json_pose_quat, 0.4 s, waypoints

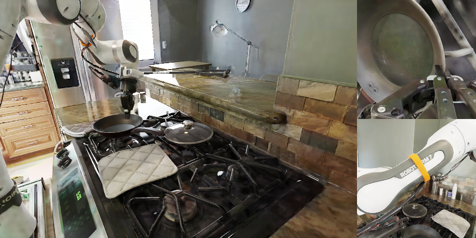R 449 288 95, -31 -39 -87, 53 68 -50, 4. Camera 185 -569 422, 50 78 -38, 84 -55 -4
{"arm": {"position": [0.449, 0.288, 0.095], "rotation": [0.085, -0.316, -0.913, 0.245], "gripper": 0.004}}

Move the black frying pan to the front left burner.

{"arm": {"position": [0.442, 0.290, 0.095], "rotation": [0.088, -0.311, -0.912, 0.252], "gripper": 0.000}}
